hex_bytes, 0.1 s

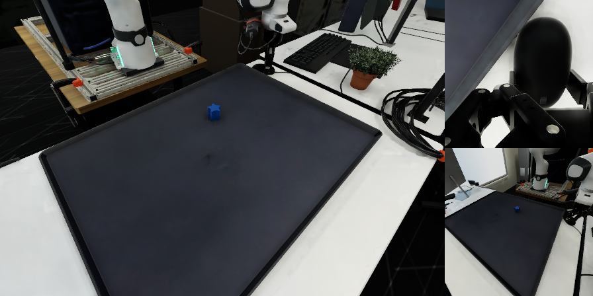R 202 452 908, 0 100 0, 14 0 99, 58. Camera 469, 2 72 69, 100 -3 0

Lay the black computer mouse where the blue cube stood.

80980A7B37F3804800CCD
